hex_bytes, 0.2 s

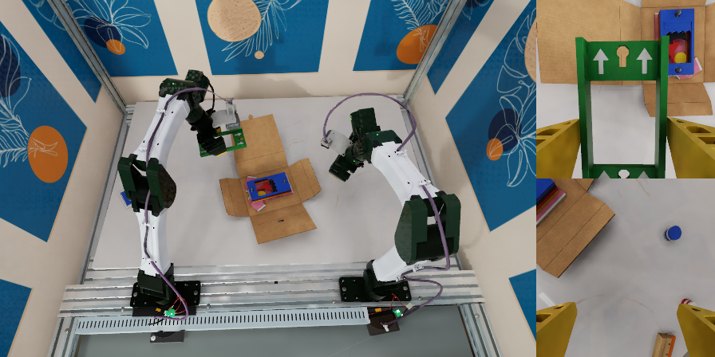R 219 812 540, -16 90 41, 54 -27 80, 87. L -165 772 589, 35 93 7, 26 -2 -97, 71. Camera 956, -2 86 50, 100 2 0

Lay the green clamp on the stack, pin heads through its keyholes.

8008008008008008000F490B8EF86C8137FF804599
